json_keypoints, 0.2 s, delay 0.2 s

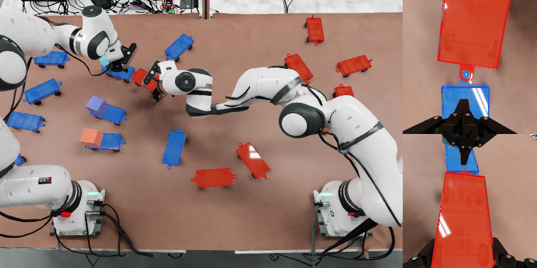R 508 239 58, 45 46 -77, 84 -50 19, 76. L 597 399 58, 0 -1 -100, -92 39 -1, 0. Camera -93 17 1041, 34 1 -94, 0 -100 -1
{"right": {"points": [454.0, 183.6, 149.8, 467.2, 262.5, 48.3, 548.2, 214.7, 67.0]}, "left": {"points": [596.8, 400.3, 178.1, 588.1, 402.5, 58.0, 606.6, 394.8, 58.2]}}

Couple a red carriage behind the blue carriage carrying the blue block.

{"right": {"points": [455.4, 184.7, 142.7, 485.9, 252.8, 44.6, 533.0, 224.7, 55.7]}, "left": {"points": [596.5, 401.1, 169.1, 586.8, 404.3, 49.1, 605.8, 396.7, 49.1]}}
